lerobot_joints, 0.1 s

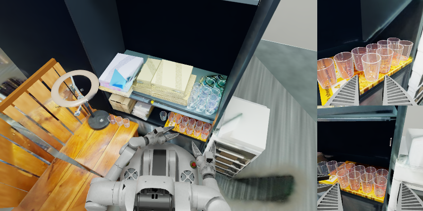R joints -143 5 9 -166 4 -25 7, 358 -268 169, 93 -2 -36, -2 -100 2, 118. L joints 76 22 22 -120 -7 34 -32, 489 -101 66, 50 -78 -37, -84 -54 0, 51. Camera -125 -29 1279, 56 4 -82, 5 -100 -1
{"right_j1.pos": -142.6, "right_j2.pos": 5.0, "right_j3.pos": 9.0, "right_j4.pos": -166.4, "right_j5.pos": 3.6, "right_j6.pos": -24.8, "right_j7.pos": 6.5, "right_grip.pos": 99, "left_j1.pos": 75.8, "left_j2.pos": 22.1, "left_j3.pos": 22.4, "left_j4.pos": -120.3, "left_j5.pos": -6.6, "left_j6.pos": 34.3, "left_j7.pos": -32.1, "left_grip.pos": 43}

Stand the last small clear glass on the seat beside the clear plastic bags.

{"right_j1.pos": -142.6, "right_j2.pos": 5.0, "right_j3.pos": 9.0, "right_j4.pos": -166.4, "right_j5.pos": 3.6, "right_j6.pos": -24.8, "right_j7.pos": 6.5, "right_grip.pos": 99, "left_j1.pos": 74.6, "left_j2.pos": 21.9, "left_j3.pos": 23.0, "left_j4.pos": -118.5, "left_j5.pos": -6.7, "left_j6.pos": 33.5, "left_j7.pos": -32.8, "left_grip.pos": 45}
